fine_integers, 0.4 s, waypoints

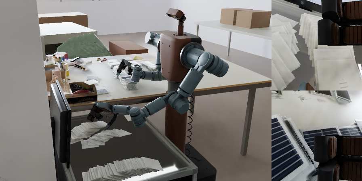R 280 -425 156, 56 -2 -83, 47 83 29, 145, tips -79 -43 124, -125 -204 91, -100 -217 86, -14 -81 62, 5 -92 52. L 589 133 28, 43 35 -83, 73 -67 10, 110, tips -77 59 117, -103 183 108, -78 194 105, -12 83 61, 8 92 53. Camera 942 1738 838, -32 -88 -34, -94 34 0
27979,-42527,15612,7522,24485,1978,14457,-7877,-4269,12362,-12537,-20363,9143,-10040,-21685,8620,-1406,-8145,6171,544,-9169,5250,58892,13268,2823,-26134,-11976,-8465,10993,-7692,5920,11657,-10294,18277,10762,-7772,19368,10468,-1215,8266,6117,823,9176,5312

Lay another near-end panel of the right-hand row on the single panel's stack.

28000,-42529,15643,7519,24475,1978,14471,-7877,-4269,12362,-12538,-20365,9142,-10057,-21711,8589,-1406,-8145,6171,545,-9177,5274,58922,13095,2540,-26196,-11808,-8467,9437,-7589,6428,11415,-9857,17413,11117,-7105,17921,11030,-1214,8256,6094,823,9167,5286
